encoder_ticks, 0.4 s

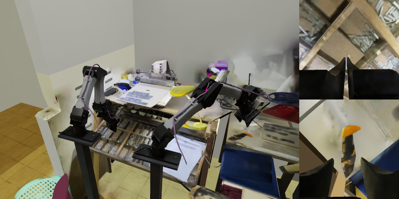R joints -44 144 122 -31 -1 1, 431 -646 14, 43 -40 -81, -70 -71 -2, 52. L joints 4 134 35 32 28 48, 299 191 -168, 38 -45 -81, -77 -64 0, 3. Camera -669 -429 683, 83 30 -47, 34 -94 0
1547,3692,3435,1691,2038,2059,52,2094,3570,2446,2409,2371,2598,3

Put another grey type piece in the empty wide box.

1547,3692,3435,1691,2038,2059,52,2079,3669,2483,2469,2347,2562,0
